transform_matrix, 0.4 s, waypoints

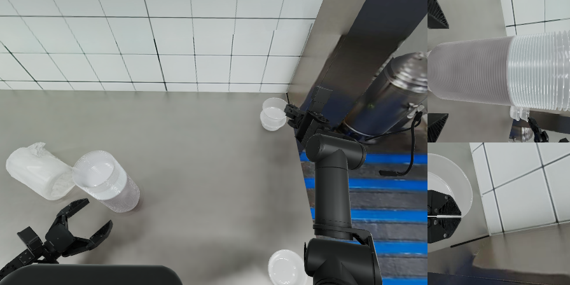R 738 -346 117, 85 10 -52, -2 -97 -22, 4. L 302 259 90, 83 -50 -25, -51 -86 0, 108. Camera 138 -100 793, 52 5 -85, 9 -100 0
right matrix: 0.529 -0.015 0.849 0.738 -0.197 -0.975 0.105 -0.346 0.826 -0.222 -0.519 0.117; gripper: 0.004
left matrix: 0.217 -0.513 0.831 0.302 -0.132 -0.858 -0.495 0.259 0.967 -0.002 -0.254 0.090; gripper: 0.108

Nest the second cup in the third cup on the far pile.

right matrix: 0.545 -0.020 0.838 0.739 -0.188 -0.977 0.099 -0.347 0.817 -0.212 -0.537 0.080; gripper: 0.002
left matrix: 0.219 -0.512 0.831 0.318 -0.132 -0.859 -0.494 0.249 0.967 -0.002 -0.256 0.090
